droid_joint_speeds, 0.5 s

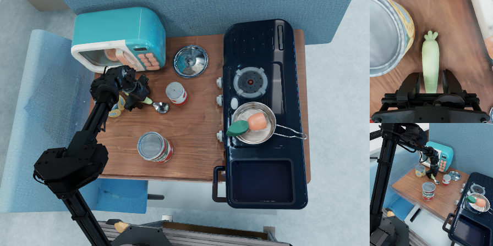R joints 9 38 -6 2 54 120, 405 68 14, 1 1 -100, 93 -38 1, 33. Camera 162 -243 747, 23 23 -94, 11 -97 -21

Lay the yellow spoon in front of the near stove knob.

[-0.02, -0.13, -0.05, 0.00, 0.13, 0.00, 0.99]
